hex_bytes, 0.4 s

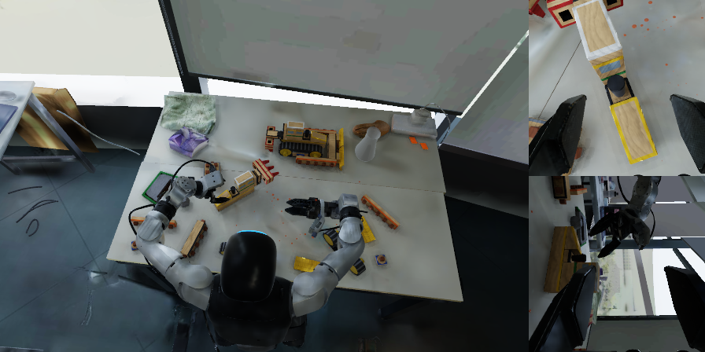R 81 941 443, -100 -3 7, 3 -100 -1, 51. L -137 999 533, 70 65 29, 26 14 -95, 65. Camera 1107, 0 86 51, 100 0 0

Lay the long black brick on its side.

80080080080080080060E7A888473A663786B1236B
